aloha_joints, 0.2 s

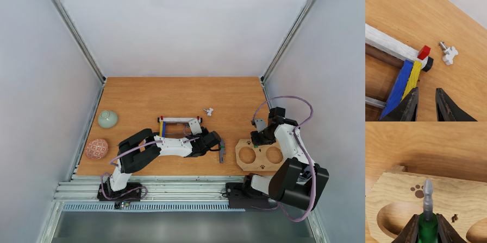R joints -18 73 49 -57 -4 -26, 222 -366 97, 17 3 -98, 13 -99 0, 17. L joints -67 120 74 -4 -50 -76, 307 -88 86, 87 -8 -49, 19 -86 47, 19. Camera -107 4 858, 51 0 -86, 0 -100 0
[-1.171, 2.089, 1.284, -0.074, -0.881, -1.323, 0.20, -0.316, 1.269, 0.857, -0.994, -0.077, -0.453, 0.18]

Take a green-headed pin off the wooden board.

[-1.171, 2.089, 1.284, -0.074, -0.881, -1.323, 0.20, -0.202, 1.376, 1.009, -1.055, -0.039, -0.333, 0.00]
